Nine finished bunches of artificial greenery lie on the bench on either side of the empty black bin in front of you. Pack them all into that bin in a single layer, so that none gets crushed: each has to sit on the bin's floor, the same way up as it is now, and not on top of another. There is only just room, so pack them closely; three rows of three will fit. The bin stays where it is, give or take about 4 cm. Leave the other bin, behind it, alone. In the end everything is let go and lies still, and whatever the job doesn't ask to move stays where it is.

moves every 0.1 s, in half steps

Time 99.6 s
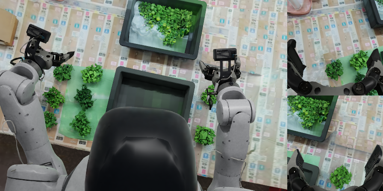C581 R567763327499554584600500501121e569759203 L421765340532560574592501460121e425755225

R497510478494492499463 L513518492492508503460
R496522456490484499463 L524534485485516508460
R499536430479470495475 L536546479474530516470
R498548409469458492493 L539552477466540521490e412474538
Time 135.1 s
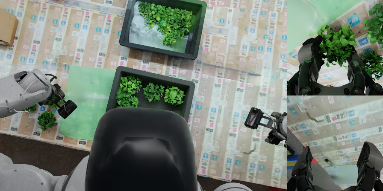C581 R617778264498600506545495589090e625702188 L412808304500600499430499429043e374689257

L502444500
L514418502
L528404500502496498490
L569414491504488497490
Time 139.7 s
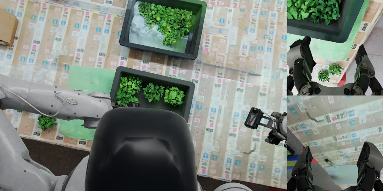C581 R617778264498600506545495589090e625702188 L463784279501600500500500400080e396689281

L372504505500474500500
L373506503500474500500
L375514503500472500500
L377522502500474500500
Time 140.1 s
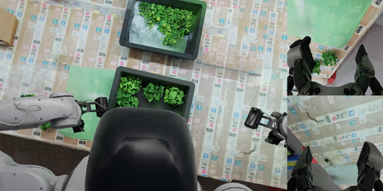C581 R617778264498600506545495589090e625702188 L436786279501600500517499401080e375685259

L375530503502476502500e440502371
L376534505502476502500e456502381
L379534502500478500500
L381534504500480500500
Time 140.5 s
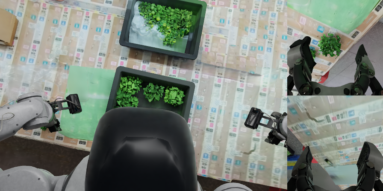C581 R617778264498600506545495589090e625702188 L412793279502600500531500405080e367685237

L407526502500486502500
L433518499500490502500
L468508500
L488502500
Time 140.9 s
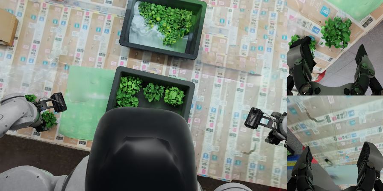C581 R617778264498600506545495589090e625702188 L400796279501600501536500407080e366684231

hold
hold
L498520502
L499538504
L498540500
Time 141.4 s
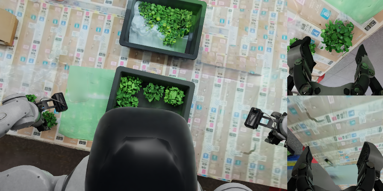C581 R617778264498600506545495589090e625702188 L400801279501600501537500407080e366685234

L498536498
L498530498
L500526498
L500524500500500500483
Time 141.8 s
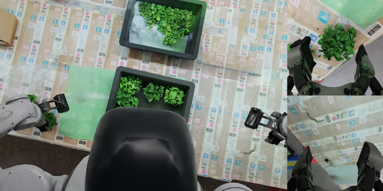C581 R617778264498600506545495589090e625702188 L400807279501600501537500407077e367686239

L500522500500500500483
L498512500500502500460
L500502500500502500460
L500498500500500500460
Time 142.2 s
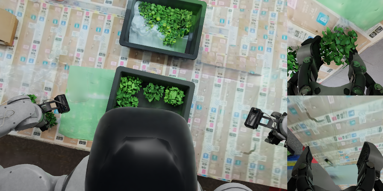C581 R617778264498600506545495589090e625702188 L400809279501600501536500407047e368687241

L500498500500500500460
L500498502500500500460
L500500502500500500460
L500500502500500500460
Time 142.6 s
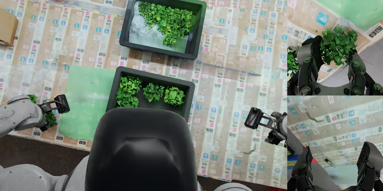C581 R617778264498600506545495589090e625702188 L400809279501600500536500407045e367686240

L500472502
L500446502
L513422506
L527410508502502500490
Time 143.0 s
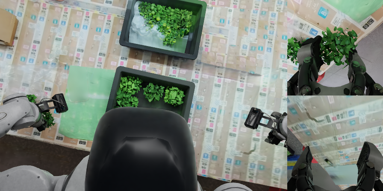C581 R617778264498600506545495589090e625702188 L401797279500600499535499407045e366684234

L569418515504510499490
L599432519504514499490
L621452516502520498490
L623464518502524498490
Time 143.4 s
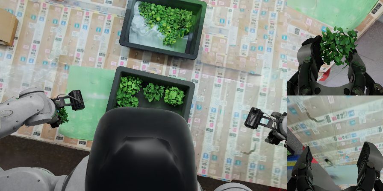C581 R617778264498600506545495589090e625702188 L421785282500600500527500404045e368685242

L627474515500526498490
L627478517500526500490
L627484517500526500490e571536620
L627486517502526500490e583542608
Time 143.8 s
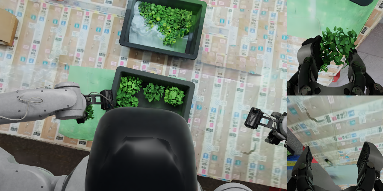C581 R617778264498600506545495589090e625702188 L447780286500600500509500400045e381688267

L633492510500526498490
L631494513500526498490
L629496515500524498490
L629496515500524500490
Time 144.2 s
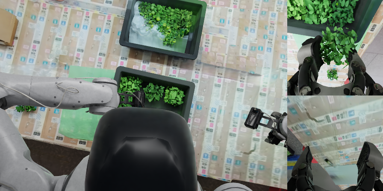C581 R617778264498600506545495589090e625702188 L474779290501600500492500400045e403694285

L631496515500522500490
L631498515500520500490
L617516512500516500490e621498532
L604534510500512498490e612500519
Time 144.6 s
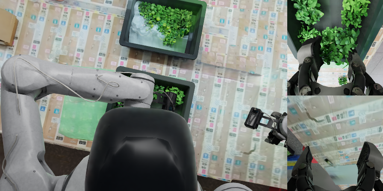C581 R617778264498600506545495589090e625702188 L500781293501600499479500402045e426696293

L562566508502508500490
L533592504
L508592497
L501574496
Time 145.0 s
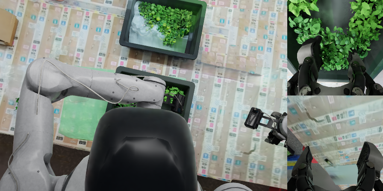C581 R617778264498600506545495589090e625702188 L506797294502600500477501403045e437702293

L499552496
L499540496
L500528498
L500522498
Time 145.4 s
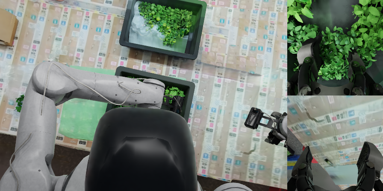C581 R617778264498600506545495589090e625702188 L506804294501600500477500403045e438706292

L502516498
L502512498
L500508498500502500514
L500506498500502500512
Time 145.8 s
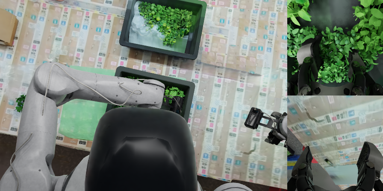C581 R617778264498600506545495589090e625702188 L506806294501600500477500403050e439707291

L502504498500502500509
hold
hold
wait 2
L500478500
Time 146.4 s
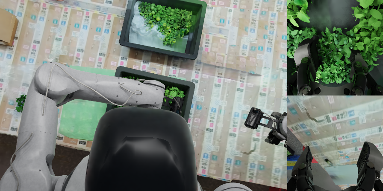C581 R617778264498600506545495589090e625702188 L506806293501600500476500403055e439707291

L500454500
L501416504
L499392504
L475406507502496500514
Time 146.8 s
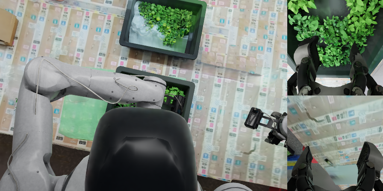C581 R617778264498600506545495589090e625702188 L505790293501600500476500403058e434699293

L449430509502496500514
L410466508500494500518
L388488507500492498511
L372502507500492500506
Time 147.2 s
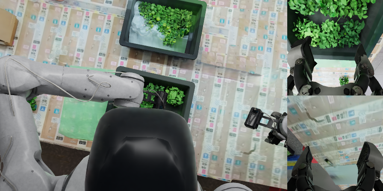C581 R617778264498600506545495589090e625702188 L487784294501600500480500402077e416693291

L372502505500492502500
L372502505500490502500
L374502505500490500500
L374504505500490500500
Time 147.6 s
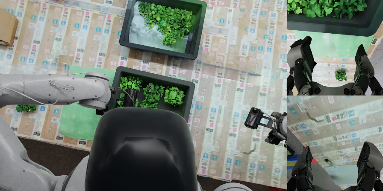C581 R617778264498600506545495589090e625702188 L461784295501600500485500401078e394689280

L374504505500490500500
L374510505500488500500
L374514505500488500500
L373518503500488500500e434502398
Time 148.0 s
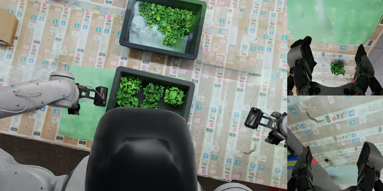C581 R617778264498600506545495589090e625702188 L435787296501600500490500400078e377686262

L374520505500486500500e446504400
L374522505500486500500
L374520505500488502500
L373522503500490502500
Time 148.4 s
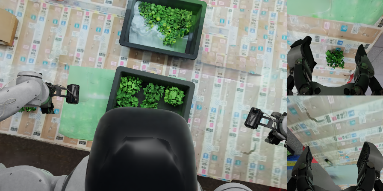C581 R617778264498600506545495589090e625702188 L410791297502600500497500400078e369686244

L373522503500490502500
L375522503498490502500
L379520504500490500500
L407516502500494500500
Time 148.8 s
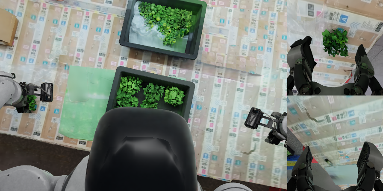C581 R617778264498600506545495589090e625702188 L386795298502600500501500400078e366684236

L431512499
L468506500
L486500498
hold
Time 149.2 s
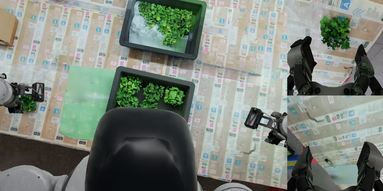C581 R617778264498600506545495589090e625702188 L380796298501600500502500400078e366684235

hold
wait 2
L498518502
L498538502
L499542496
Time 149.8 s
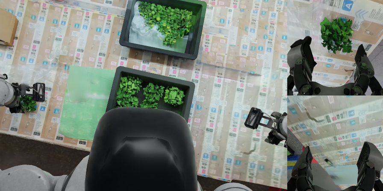C581 R617778264498600506545495589090e625702188 L380801298502600501503501400078e367685238

L499538496
L500532498
L500528498
L500524498500498502484
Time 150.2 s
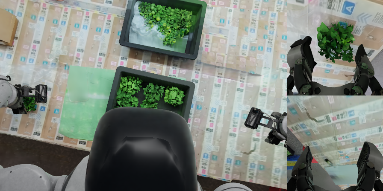C581 R617778264498600506545495589090e625702188 L380807298501600501503501400075e368687242

L500522498500498502484
L501512496498500500460
L502502498498500498460
L502500500500500500460
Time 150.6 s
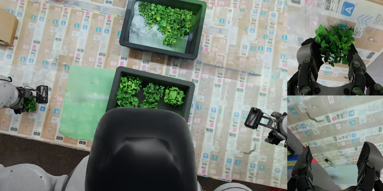C581 R617778264498600506545495589090e625702188 L380809298501600500503500400046e368687243

L500500502500500500460
L500500502500500500460
L500500502500500500460
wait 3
L500474502
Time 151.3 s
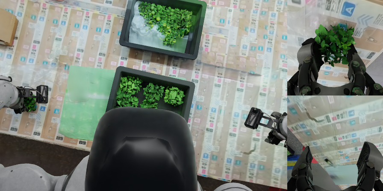C581 R617778264498600506545495589090e625702188 L380808297501600499503499400045e368687242

L500446500
L515422504
L531414502
L573426502504504497490
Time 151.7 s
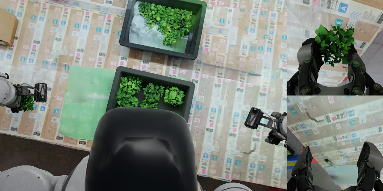C581 R617778264498600506545495589090e625702188 L384793297500600499503499400045e366684235

L603440498504506497490
L624456493502506498490
L626466493500508500490
L630474492500510498490
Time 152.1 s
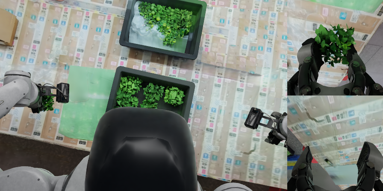C581 R617778264498600506545495589090e625702188 L408785296500600500500500400045e368685240

L630478492502510498490
L630484490500510500490
L632486490500512500490e538534588
L632488490500512498490e549542590
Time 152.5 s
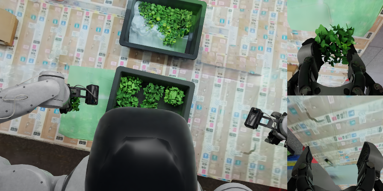C581 R617778264498600506545495589090e625702188 L434781295500600501494501400045e375688257

L635492486497510496490
L632492488500512498490
L630492490500512500490
L630494489500510500490
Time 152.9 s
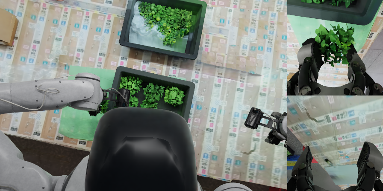C581 R617778264498600506545495589090e625702188 L461780293500600500488500401044e391695276

L632496490500510498490
L632496490500510498490
L630498490500508500490
L630498490500508500490e632498549
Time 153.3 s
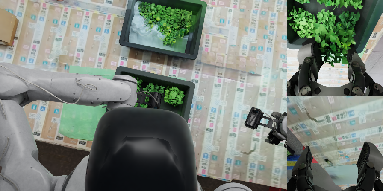C581 R617778264498600506545495589090e625702188 L488779291500600500483500401044e415699289

L632498490500508498490e634488536
L628498495502508500490
L628500493500506500490
L620514492500506500490
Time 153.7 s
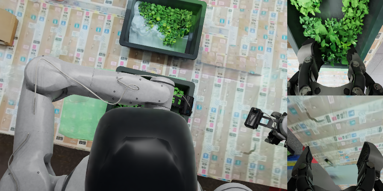C581 R617778264498600506545495589090e625702188 L514779290501600500478500402044e440699293

L610528491e615500486
L572564492e584508483
L536590499
L508592501
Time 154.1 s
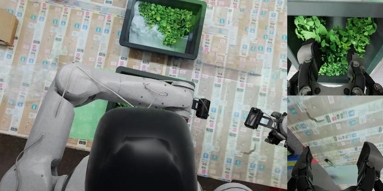C581 R617778264498600506545495589090e625702188 L528792289501600500477500403044e456703290

L499576496
L498556498
L498542498
L500528498
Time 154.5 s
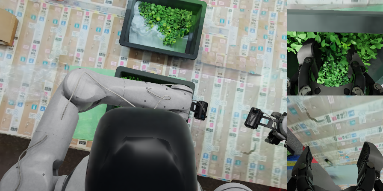C581 R617778264498600506545495589090e625702188 L528803289501600500477500403044e459708287

L500522498
L500516498
L500514500
L500510500500502500514
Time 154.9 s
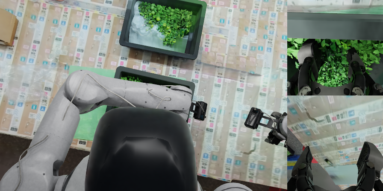C581 R617778264498600506545495589090e625702188 L527805289501600500477500403044e459710287

L500506498500502500512
L500502498500502500510
hold
hold
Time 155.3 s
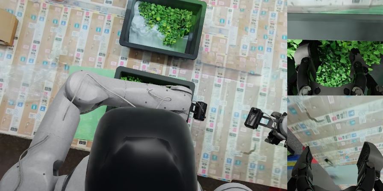C581 R617778264498600506545495589090e625702188 L527806289500600500476500403055e459709287

hold
L500476500
L500452500
L499412506
L495386507
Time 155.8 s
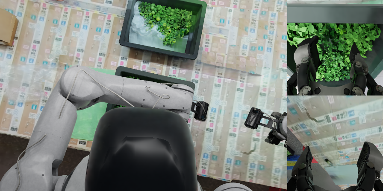C581 R617778264498600506545495589090e625702188 L527794288500600499476499403055e456704289

L466404517502498498528
L434434523502496498528
L395466530500494500525
L380482534500494500511e383454514
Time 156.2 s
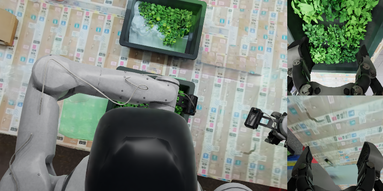C581 R617778264498600506545495589090e625702188 L512782292501600500478500402087e440696294

L368492536500492500505e377456504
L368490536500494500500
L368492536500494500500
L369492534500492502500
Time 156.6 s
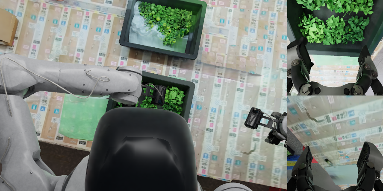C581 R617778264498600506545495589090e625702188 L485781299501600499481500402090e415689291

L367492534500492502500
L369492534502492500500
L371492534502492500500
L375492531500492500500
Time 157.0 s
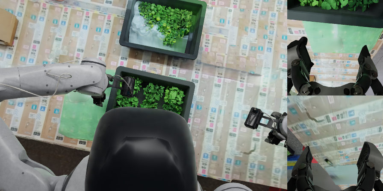C581 R617778264498600506545495589090e625702188 L459779305501600500485500401090e394685281

L403494527500494500500e427502441
L430496520e451508454
L467498509
L489498506
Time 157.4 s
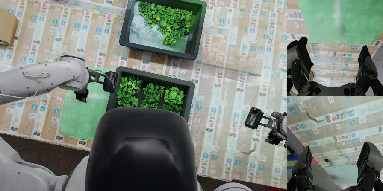C581 R617778264498600506545495589090e625702188 L447779308501600500487500401090e385685273

hold
hold
hold
hold
